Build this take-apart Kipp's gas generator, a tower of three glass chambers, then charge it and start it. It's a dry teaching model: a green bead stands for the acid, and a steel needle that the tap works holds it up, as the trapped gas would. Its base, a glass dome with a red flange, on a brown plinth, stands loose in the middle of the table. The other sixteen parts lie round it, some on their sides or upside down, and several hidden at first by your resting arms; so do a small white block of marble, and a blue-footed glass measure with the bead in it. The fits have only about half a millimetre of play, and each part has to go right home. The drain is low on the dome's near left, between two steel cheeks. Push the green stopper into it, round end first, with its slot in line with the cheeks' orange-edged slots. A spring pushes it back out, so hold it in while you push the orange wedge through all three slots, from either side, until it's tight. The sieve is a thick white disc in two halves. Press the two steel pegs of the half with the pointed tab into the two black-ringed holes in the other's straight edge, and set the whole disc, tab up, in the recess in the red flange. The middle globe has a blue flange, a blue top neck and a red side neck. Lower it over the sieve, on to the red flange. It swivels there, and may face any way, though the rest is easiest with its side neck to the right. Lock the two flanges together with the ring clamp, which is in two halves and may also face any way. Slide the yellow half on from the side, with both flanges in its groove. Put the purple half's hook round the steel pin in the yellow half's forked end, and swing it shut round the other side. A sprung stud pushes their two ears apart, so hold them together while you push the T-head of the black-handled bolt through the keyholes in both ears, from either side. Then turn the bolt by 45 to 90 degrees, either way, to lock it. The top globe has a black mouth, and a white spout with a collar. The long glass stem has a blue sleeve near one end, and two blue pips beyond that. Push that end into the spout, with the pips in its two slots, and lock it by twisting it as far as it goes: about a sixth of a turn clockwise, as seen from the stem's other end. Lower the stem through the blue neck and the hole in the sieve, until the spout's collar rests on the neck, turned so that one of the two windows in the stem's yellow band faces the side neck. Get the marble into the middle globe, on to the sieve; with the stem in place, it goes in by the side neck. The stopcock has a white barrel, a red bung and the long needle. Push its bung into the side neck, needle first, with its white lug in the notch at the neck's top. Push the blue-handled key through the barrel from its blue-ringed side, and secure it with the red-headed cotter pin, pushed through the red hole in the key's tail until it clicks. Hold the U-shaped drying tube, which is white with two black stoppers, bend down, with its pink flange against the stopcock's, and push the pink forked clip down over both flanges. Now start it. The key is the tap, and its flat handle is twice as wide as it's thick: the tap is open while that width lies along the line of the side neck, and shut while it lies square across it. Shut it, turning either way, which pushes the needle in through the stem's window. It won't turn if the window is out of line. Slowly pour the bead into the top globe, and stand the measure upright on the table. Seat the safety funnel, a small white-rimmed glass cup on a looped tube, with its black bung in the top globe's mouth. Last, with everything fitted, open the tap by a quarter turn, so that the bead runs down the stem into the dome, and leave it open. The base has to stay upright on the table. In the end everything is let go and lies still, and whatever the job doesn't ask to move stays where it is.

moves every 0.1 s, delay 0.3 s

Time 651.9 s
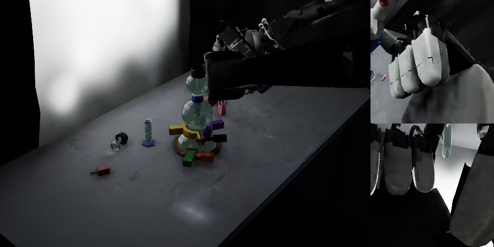C530 R552666613456573448563484424037 L521632575441568544539476589034

R494499496514490500507
R493499495514491501508
R493500495514491501507
R493500496515491501508
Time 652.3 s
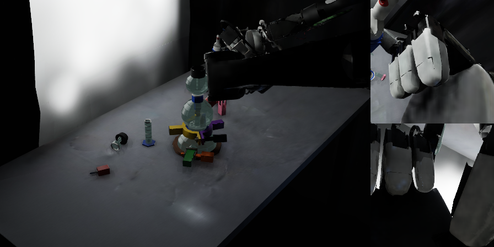C530 R549665613465584459575499433041 L521632575441568544539476589034

R494501497516492500507
R494503497516493499506
R495504496515493500505
R495508494515493500505
